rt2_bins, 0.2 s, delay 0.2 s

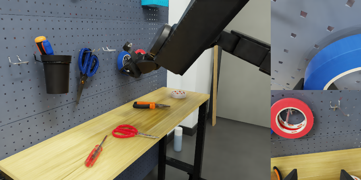R 448 -237 260, 93 -2 -36, -2 -100 0, 44. L 612 -32 176, 94 9 -33, 24 -86 45, 23. Camera -44 625 348, 64 -72 -28, -75 -67 0

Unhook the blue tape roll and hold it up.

0 128 128 128 128 128 128 141 110 130 135 128 128 128 255
